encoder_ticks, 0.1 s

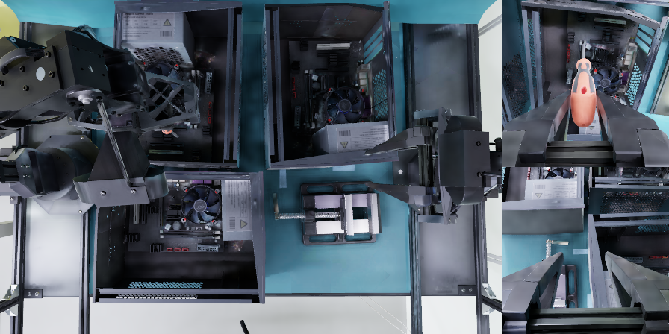R joints 1 -41 25 -1 61 1, -1 -186 357, 0 71 -70, 100 0 -1, 42. L joints 13 -2 -23 -1 114 99, 74 149 370, 0 0 -100, -6 100 0, 22. Camera -19 14 830, 5 -2 -100, -1 -100 2
2063,1583,2330,2032,2739,2064,42,2199,2029,1781,2041,3343,3173,22

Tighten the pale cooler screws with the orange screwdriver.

2063,1583,2330,2032,2739,2064,42,2279,2025,1785,2039,3345,3163,0
